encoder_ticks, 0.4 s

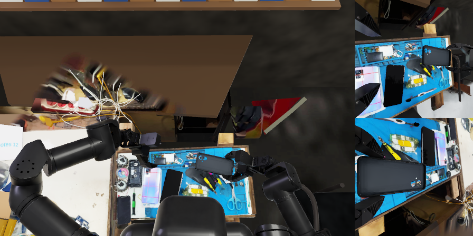R joints 10 -41 7 -115 6 25 68, 350 -196 64, 14 65 -75, 97 -22 -1, 81. L joints 85 127 62 -109 45 18 -38, 386 93 132, -9 -56 -82, -99 16 0, 94. Camera 51 28 1289, 41 -1 -91, -1 -100 1
2158,1583,2124,745,2122,2331,2824,81,3014,3488,2748,808,2560,2251,1613,94

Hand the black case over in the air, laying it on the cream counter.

2084,1636,2231,713,2176,2417,2810,56,3014,3488,2748,808,2560,2251,1613,94
